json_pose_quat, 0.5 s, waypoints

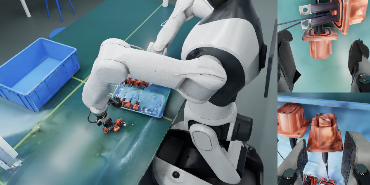R 350 -66 50, 19 9 -98, -96 -18 -20, 38. L 385 317 48, -7 -8 -99, -97 22 5, 57. Camera -48 752 980, 32 -58 -75, -88 -48 0
{"right": {"position": [0.350, -0.066, 0.050], "rotation": [0.097, -0.767, 0.633, -0.043], "gripper": 0.038}, "left": {"position": [0.385, 0.317, 0.048], "rotation": [0.050, 0.623, -0.781, 0.010], "gripper": 0.057}}

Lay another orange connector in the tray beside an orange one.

{"right": {"position": [0.350, -0.067, 0.043], "rotation": [0.097, -0.766, 0.634, -0.043], "gripper": 0.025}, "left": {"position": [0.386, 0.314, 0.037], "rotation": [0.050, 0.622, -0.781, 0.012], "gripper": 0.055}}
